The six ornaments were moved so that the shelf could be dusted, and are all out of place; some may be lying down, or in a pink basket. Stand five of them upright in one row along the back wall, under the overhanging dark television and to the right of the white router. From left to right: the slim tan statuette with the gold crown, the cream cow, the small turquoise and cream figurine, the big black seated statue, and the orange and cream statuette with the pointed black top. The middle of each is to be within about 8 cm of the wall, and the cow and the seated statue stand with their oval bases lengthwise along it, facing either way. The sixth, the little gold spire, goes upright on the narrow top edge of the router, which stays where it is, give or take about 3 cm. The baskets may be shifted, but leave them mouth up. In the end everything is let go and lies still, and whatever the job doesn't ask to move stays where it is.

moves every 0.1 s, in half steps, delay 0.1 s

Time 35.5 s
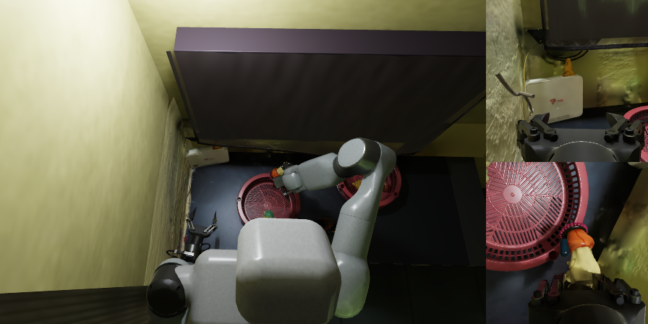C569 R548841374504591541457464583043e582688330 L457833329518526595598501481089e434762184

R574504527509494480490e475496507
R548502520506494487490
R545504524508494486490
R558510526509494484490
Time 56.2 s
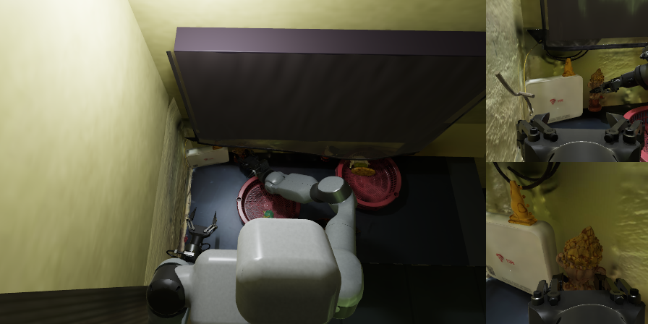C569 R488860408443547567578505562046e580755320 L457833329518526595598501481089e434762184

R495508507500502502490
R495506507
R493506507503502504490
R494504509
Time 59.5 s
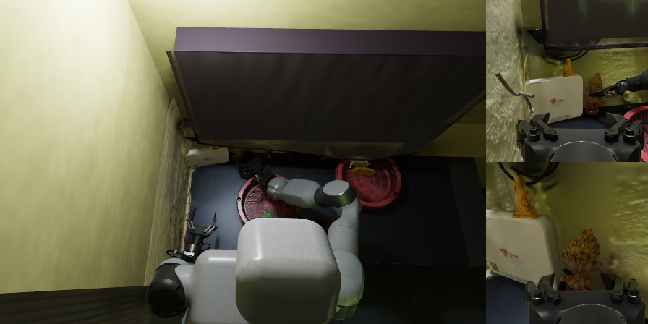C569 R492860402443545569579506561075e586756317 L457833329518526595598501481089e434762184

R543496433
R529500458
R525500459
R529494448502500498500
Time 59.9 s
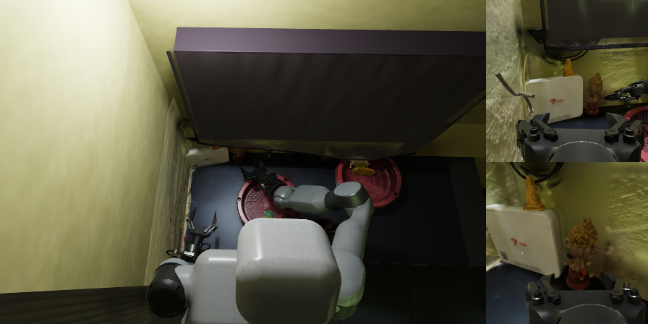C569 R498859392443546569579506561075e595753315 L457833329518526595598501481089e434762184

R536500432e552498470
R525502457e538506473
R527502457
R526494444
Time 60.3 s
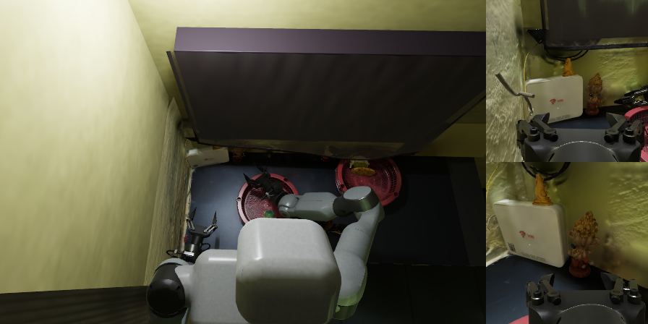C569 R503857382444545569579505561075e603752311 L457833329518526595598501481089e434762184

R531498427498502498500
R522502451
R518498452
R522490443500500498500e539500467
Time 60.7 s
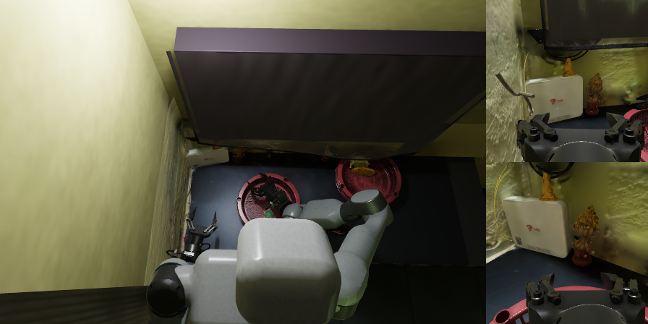C569 R507857372445546569579505561075e608751308 L457833329518526595598501481089e434762184

R528492428e545500459
R522496453
R520494456
R522488443500500498500
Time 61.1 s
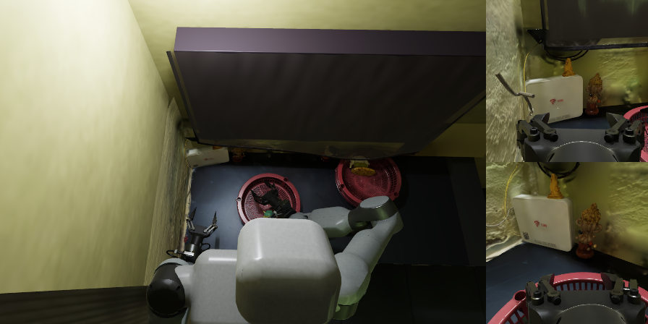C569 R511854361445547569579504561075e614750302 L457833329518526595598501481089e434762184

R527490426
R518496452
R518496454500502498500e525502467
R522488443e531500460
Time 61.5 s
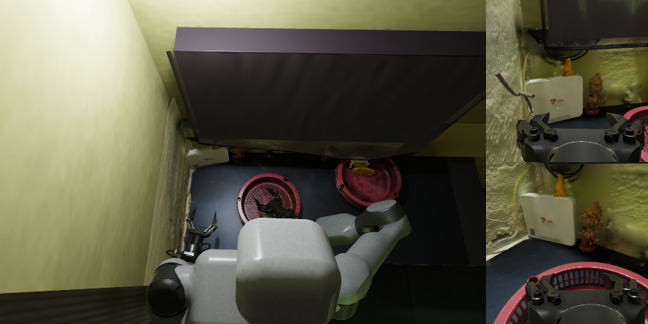C569 R515851351445547570579502561075e620749298 L457833329518526595598501481089e434762184

R529492424495502497500
R522498453
R520496456
R528494444
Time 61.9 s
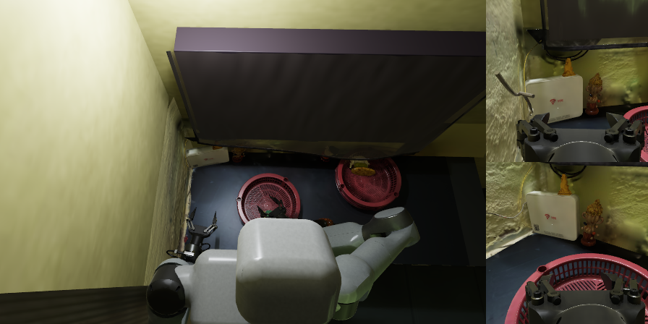C569 R519849341446548569580502560075e624748292 L457833329518526595598501481089e434762184

R535498425
R524502451
R526506455499500496500e520500464
R531506450e521500460
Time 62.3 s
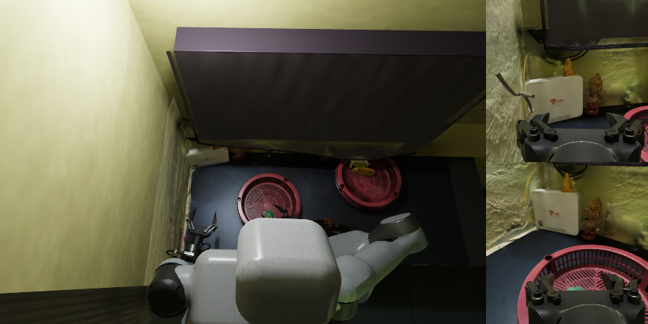C569 R524848330446548569580502560075e628747287 L457833329518526595598501481089e434762184

R538514442
R529510456
R522512465
R521514470
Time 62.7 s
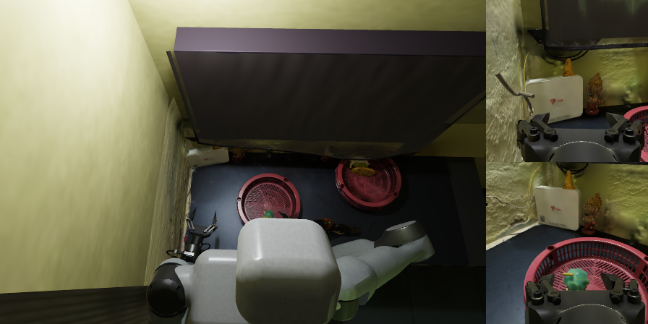C569 R529849322447549569580501560075e631746282 L457833329518526595598501481089e434762184

R520516474497502496500
R517514481e508504476
R511508484e509504474
R512508486
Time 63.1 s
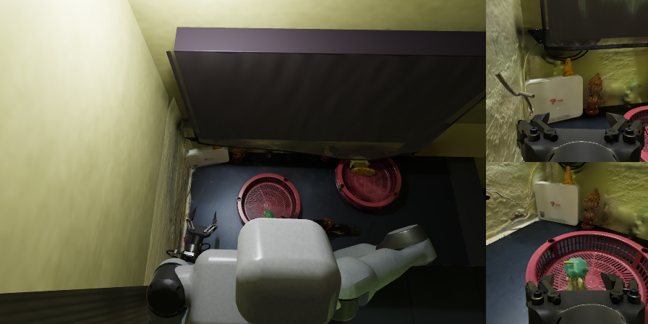C569 R532851318448550569580501560075e632747279 L457833329518526595598501481089e434762184

R510508488
R505506493
R504508499
R502510502
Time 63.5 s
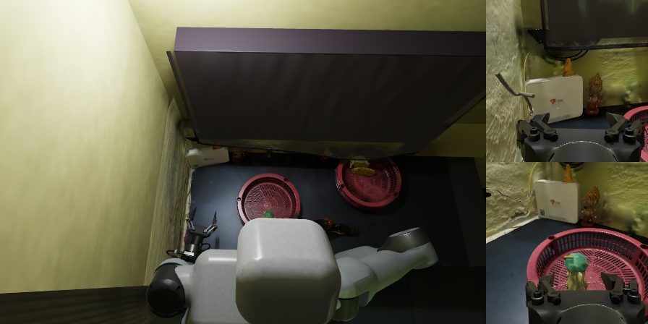C569 R533852316448550569580501560075e633747277 L457833329518526595598501481089e434762184

R498512500e500510488
R498510500e499510486
R502508498
R504506497
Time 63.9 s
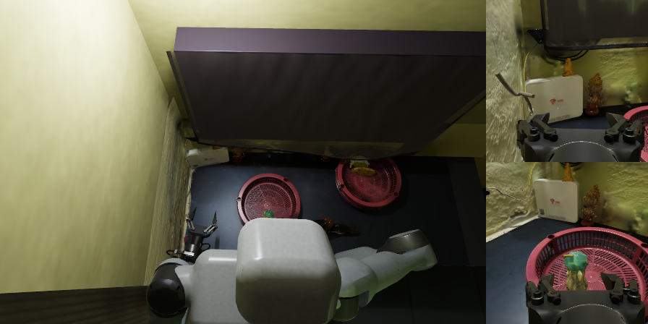C569 R533854316448550569580501560075e632748276 L457833329518526595598501481089e434762184

R502504498
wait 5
R485514519
R474524535
R466522539
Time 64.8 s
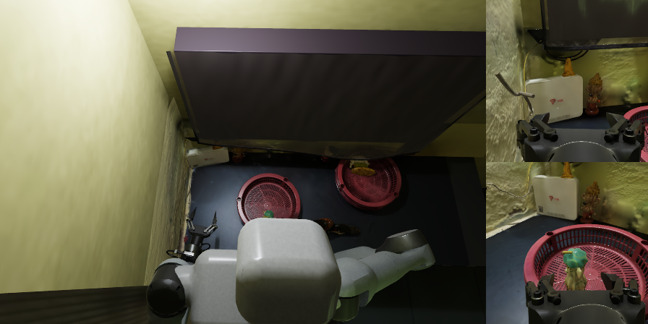C569 R531857319449551569580501559075e631750277 L457833329518526595598501481089e434762184

R476512527
R481510520
R485512519e491516497
R484512521e491516496
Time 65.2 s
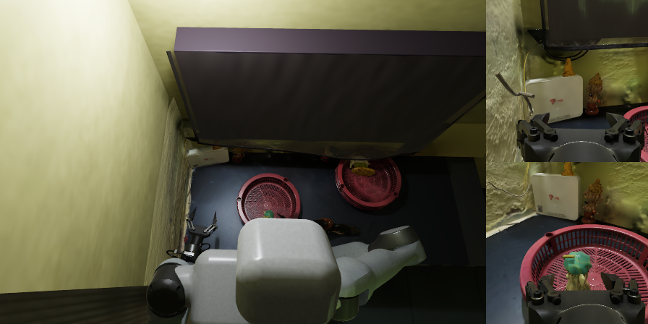C569 R527859324448550569580500560075e628754279 L457833329518526595598501481089e434762184

R489512516
R490510510
R491506508
R493506507
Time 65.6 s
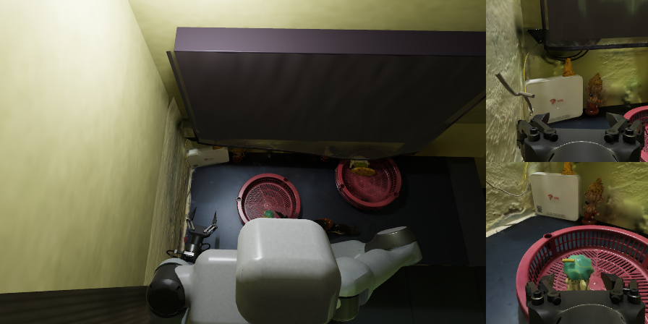C569 R526861326448550569580500560075e626756279 L457833329518526595598501481089e434762184

R493506507
R493504507
R493504507e499508492
R495504507e500506490
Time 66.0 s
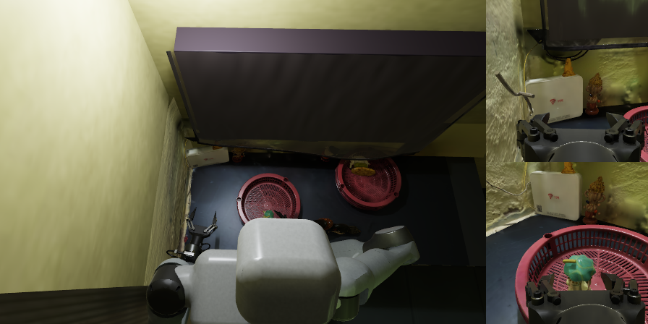C569 R524862328448550569580500560075e625757280 L457833329518526595598501481089e434762184

hold
hold
hold
hold
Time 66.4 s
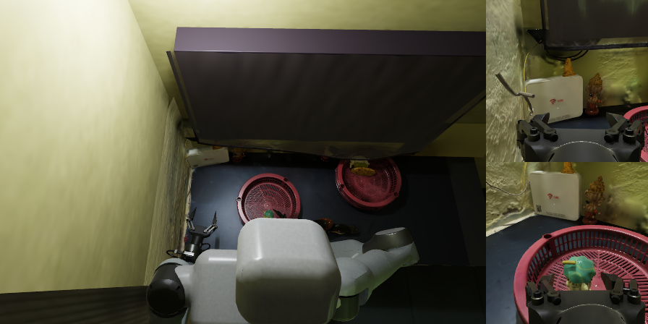C569 R524863328448550569580501560075e625758279 L457833329518526595598501481089e434762184

R502500500502500500460
R502500500502500500460
R500500500500500500460
R498498500500500500460
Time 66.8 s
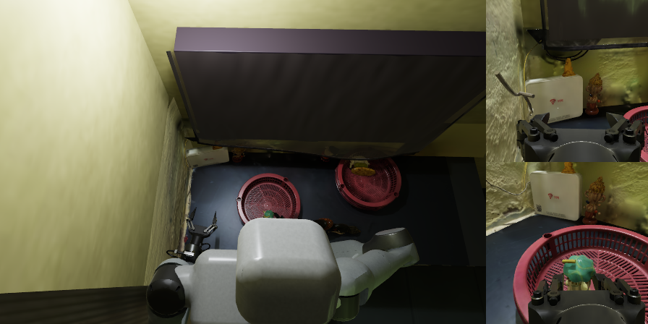C569 R524863328448550570580500560036e625758278 L457833329518526595598501481089e434762184

R498498500500500500465
R498498500500500500465
R498498500500500500464
hold
hold
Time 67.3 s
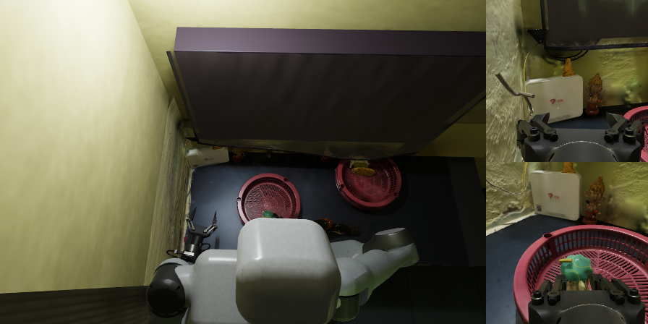C569 R524863328448550569580500560036e625758279 L457833329518526595598501481089e434762184

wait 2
R502484512
R504468520
R510460543500502500490
R513460561
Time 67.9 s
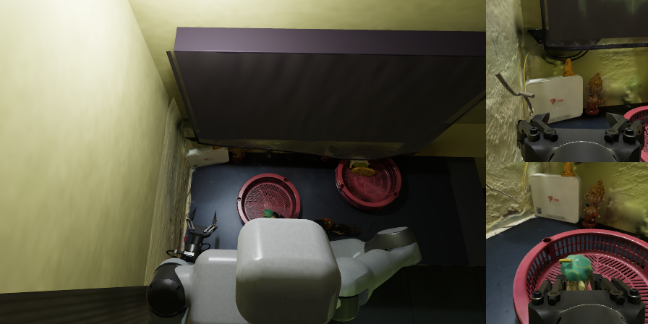C569 R524859331448551569580500560036e627755279 L457833329518526595598501481089e434762184

R514460567502504502490
R514462567
R514466567502504500490
R516462574
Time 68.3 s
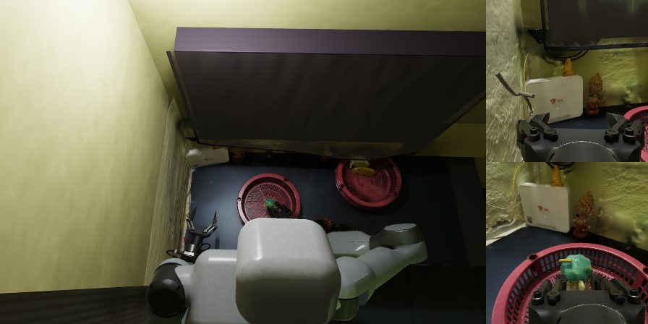C569 R526853342450551570581501558036e629750281 L457833329518526595598501481089e434762184

R509474549
R511474551502504500490
R512474557
R514462575
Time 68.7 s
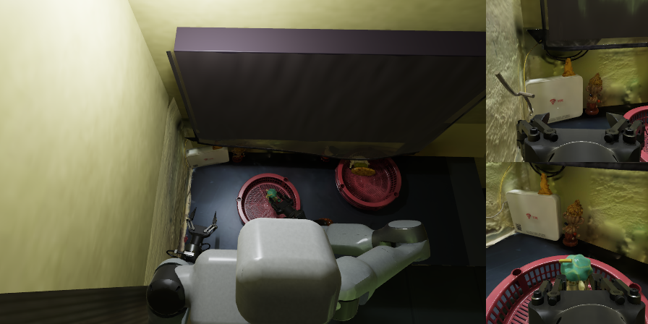C569 R528847354451551571582500557036e630746283 L457833329518526595598501481089e434762184

R512472553
R514478554502504500490
R515482562
R516472578502504502490
